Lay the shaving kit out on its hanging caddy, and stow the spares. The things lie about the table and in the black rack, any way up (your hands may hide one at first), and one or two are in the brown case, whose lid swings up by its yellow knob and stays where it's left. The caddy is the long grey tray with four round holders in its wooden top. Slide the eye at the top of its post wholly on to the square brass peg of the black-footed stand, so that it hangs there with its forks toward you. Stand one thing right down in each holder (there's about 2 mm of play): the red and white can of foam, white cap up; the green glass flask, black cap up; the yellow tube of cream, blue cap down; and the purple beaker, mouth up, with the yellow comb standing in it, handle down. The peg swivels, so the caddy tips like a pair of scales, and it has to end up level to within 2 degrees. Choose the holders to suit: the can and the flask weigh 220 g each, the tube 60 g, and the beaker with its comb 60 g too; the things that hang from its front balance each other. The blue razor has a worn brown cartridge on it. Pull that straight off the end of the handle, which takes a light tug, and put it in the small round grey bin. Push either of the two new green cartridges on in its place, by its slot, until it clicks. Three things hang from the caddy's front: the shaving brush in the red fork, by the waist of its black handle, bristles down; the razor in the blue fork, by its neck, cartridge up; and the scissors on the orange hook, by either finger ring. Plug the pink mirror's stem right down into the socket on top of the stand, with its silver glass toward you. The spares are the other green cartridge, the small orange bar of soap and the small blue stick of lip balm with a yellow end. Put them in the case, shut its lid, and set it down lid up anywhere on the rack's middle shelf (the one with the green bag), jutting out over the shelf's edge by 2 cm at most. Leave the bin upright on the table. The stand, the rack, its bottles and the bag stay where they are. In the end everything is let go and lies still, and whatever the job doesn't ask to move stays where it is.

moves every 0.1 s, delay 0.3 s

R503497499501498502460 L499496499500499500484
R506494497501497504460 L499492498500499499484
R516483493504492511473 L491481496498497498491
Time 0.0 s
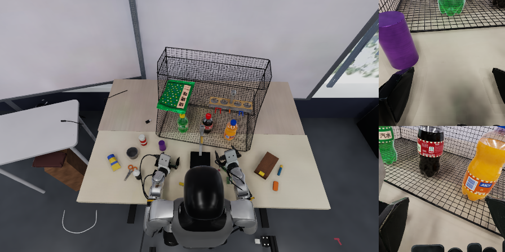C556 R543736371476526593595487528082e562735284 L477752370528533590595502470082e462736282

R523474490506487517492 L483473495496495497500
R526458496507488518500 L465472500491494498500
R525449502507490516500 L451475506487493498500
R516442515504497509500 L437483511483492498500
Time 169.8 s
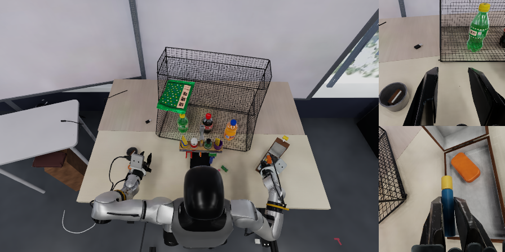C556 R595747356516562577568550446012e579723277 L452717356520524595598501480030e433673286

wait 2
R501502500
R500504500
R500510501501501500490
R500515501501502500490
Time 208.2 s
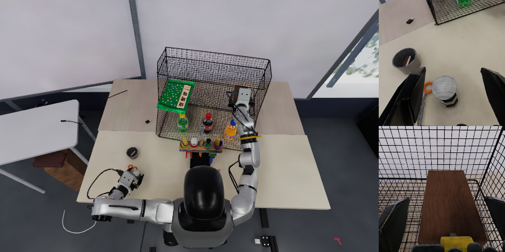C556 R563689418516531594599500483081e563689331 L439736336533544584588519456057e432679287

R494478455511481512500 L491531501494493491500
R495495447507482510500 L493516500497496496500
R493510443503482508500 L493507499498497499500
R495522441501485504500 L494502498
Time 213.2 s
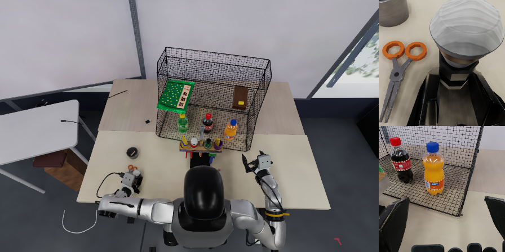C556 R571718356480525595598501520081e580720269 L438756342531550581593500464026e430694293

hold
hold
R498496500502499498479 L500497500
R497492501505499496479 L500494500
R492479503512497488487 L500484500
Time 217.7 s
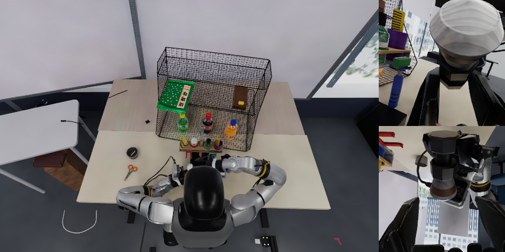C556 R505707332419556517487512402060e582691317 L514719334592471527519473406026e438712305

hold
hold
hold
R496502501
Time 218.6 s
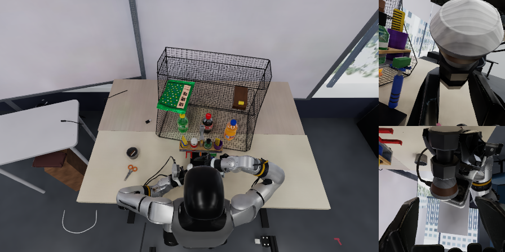C556 R503708333419556517488511401060e580692320 L514719334592471527519473406026e438712305

R495505504
R497502501
hold
hold
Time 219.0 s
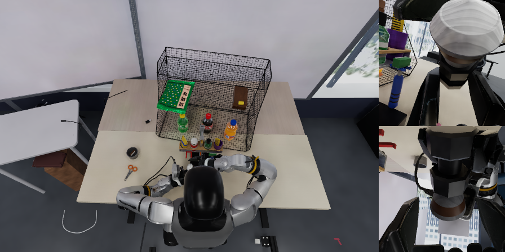C556 R498711335419556517487510401060e576695323 L514719334592471527519473406026e438712305

hold
R499500499500499500460
R500500499500499500460
R500500499500499500460
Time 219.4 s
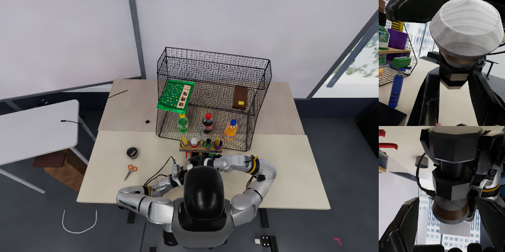C556 R498712335419556517486511402060e576695323 L514719334592471527519473406027e438712305

R500500500500500500466
R500500501500501500466
R500500500500500500466
hold
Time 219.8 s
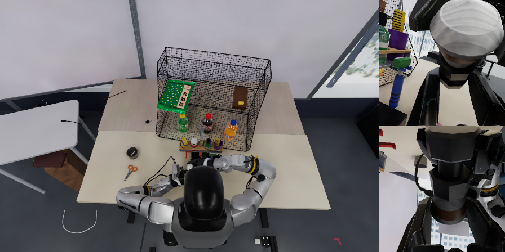C556 R498712335419556517487510401034e576695324 L514719334592471527520473406027e438712305

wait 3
L500501500500500500516
L500501500500500500516
L500501500500500500514
hold
hold
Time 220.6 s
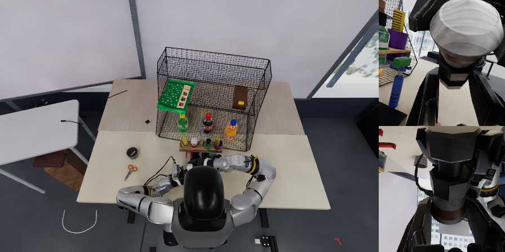C556 R498712335419556517487510401034e576695324 L514719334592471527519473406039e438712305

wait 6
R500496498499498501490 L497501499
R500493496498497502490 L494502498
R501479490494490505490 L485504496
R501467485491485508490 L477507494
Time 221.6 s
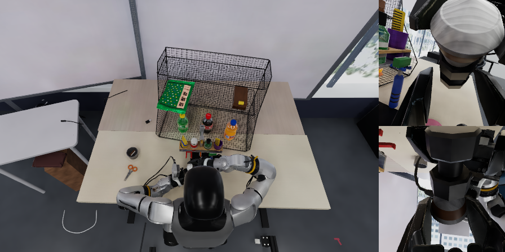C556 R498712335419556516487510401034e576695323 L514719334592471527520473406041e438712304

R502452479487478511490 L472509494
R502444474484474514490 L471509493
R502440473481472515490 L471509496499498502500
R502440472479472515490 L471510500497497505500
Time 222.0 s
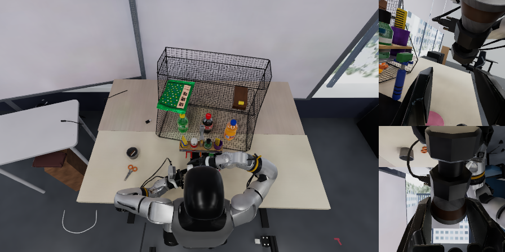C556 R498703329414550496504499400034e576693324 L508721332592471527519473406041e436710301

R501456479473479510490 L465512506493495512500
R501472486468485506490 L457516512489493518500
R500493494462491499490 L445521517484489525500
R499504499460495495490 L438523519481488528500
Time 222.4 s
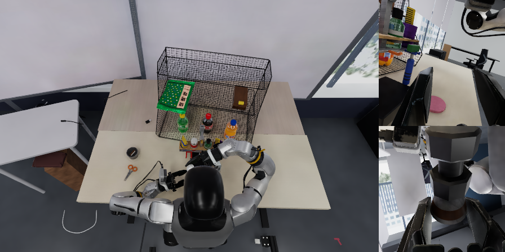C556 R498683321414531459536480409034e573690326 L497724332593477530523473407041e433704297

R498511502458498492490 L432524520478486531500
R497512502457499492490 L430526520477484531500
R497511502457498492490 L429525518476483531500
R497510502458498492490 L428524517476483531500
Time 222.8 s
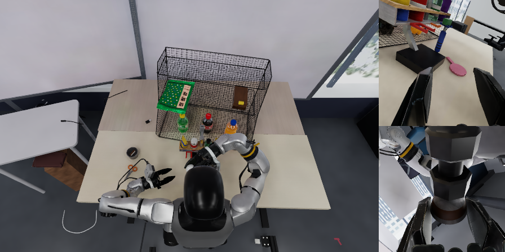C556 R498684320418511444540441430034e569693328 L477731338589515543545467417041e430690293

R497510503458498493490 L427522514477483533500
R498511504457499493490 L428522510477485535500
R498514507458502495490e505511494 L430519504478487537500
R498517510459506497490e508513491 L431517500479488538500
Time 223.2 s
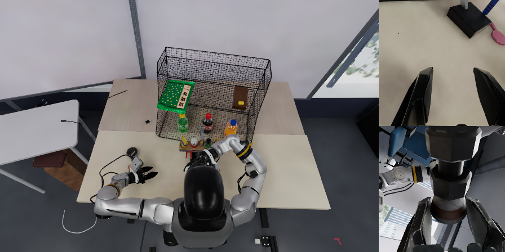C556 R496689322418494443532413462034e568698328 L457738343571552547568466435041e431681291

R499522516460512500490 L438515497481489535500
R499524518461516502490 L442512497483490532500
R500524519463519502490 L456506498488492523500
R499523520464520502490 L467502499493494516500
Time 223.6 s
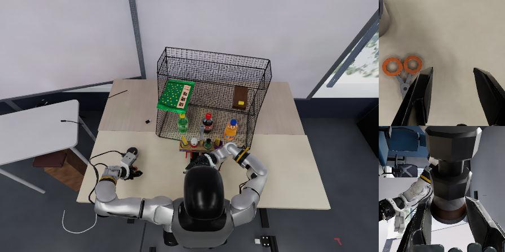C556 R496696325414475456524403507034e570703325 L437746344538585536585483451041e431679292

R499523520464520502490 L480498500497496509500
R500523520463521502490 L488496502500497505500
R501524520463521501490 L491495502501498503500
R500524519463521502490 L492495503502498502500
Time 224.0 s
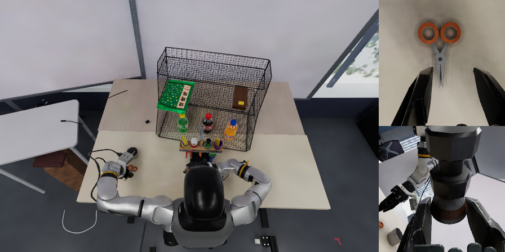C556 R495708333407462497532417545034e575712317 L425750342514596523590497457041e431682295

R500525518463520502490 L493495503502498502500
R500526518462520502490 L493494503502498502500
R500527517462520502490e496517481 L495495502
R500529517462520502490e492518483 L496497501
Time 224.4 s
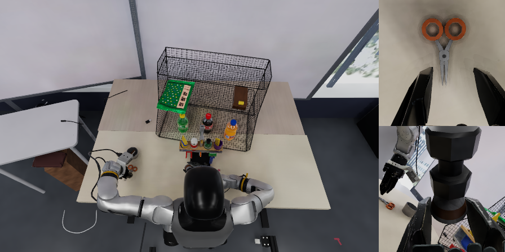C556 R496717339411468532545438564034e577717310 L424750342513597522591498458041e431682296

R500530518463521502490 L497498500
R500529518464520502490
R501531515465518501490
R501530513468516501490
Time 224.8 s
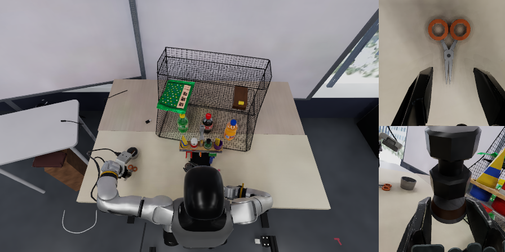C556 R497729347426493567566472570034e575723304 L423748343511597524591500459041e431682295

R500522507477511501490
R499513503485507502490
R499506500492503501490
R498501497496501502490
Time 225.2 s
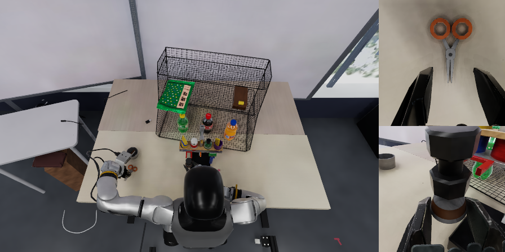C556 R497739352440518578579494561034e570727303 L423748343511597524591500459041e431681295

R497498496
R497496496
R496496496
R496496496
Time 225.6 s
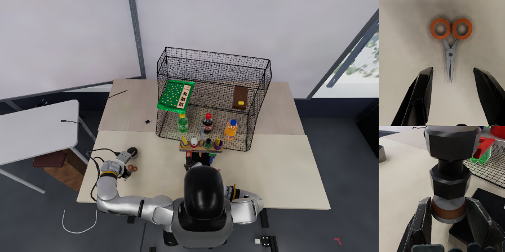C556 R498742354445526580582499557034e568728303 L423748343511596524591500459041e431681295

R496497496
R497498497
R498499498
hold
hold
